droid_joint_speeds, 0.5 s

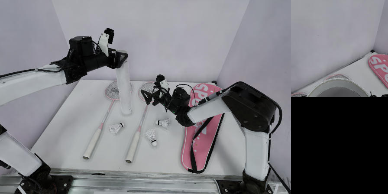R joints 44 115 57 63 0 0, 397 -11 219, 71 69 10, -70 72 0, 93. L joints -32 89 79 3 5 0, 428 129 386, 81 -58 -11, -59 -81 0, 65. Camera -177 1 658, 75 1 -66, 3 -100 1

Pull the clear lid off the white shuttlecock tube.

[0.00, 0.00, 0.00, 0.00, 0.00, 0.00, 0.00, -0.04, 0.14, 0.38, -0.03, -0.04, -0.02, 0.41]
